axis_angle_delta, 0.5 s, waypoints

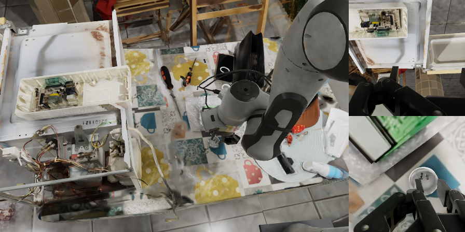R 386 -216 42, 0 1 -100, -65 -76 -1, 28. L 352 402 582, 49 -2 -87, 0 100 -2, 89. Camera 65 10 904, 45 -8 -89, -9 -100 4

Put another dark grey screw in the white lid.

right position: 5.4 17.3 2.5; rotation: -0.02 0.02 1.00 24.9; gripper: 2.7
left gripper: 8.9
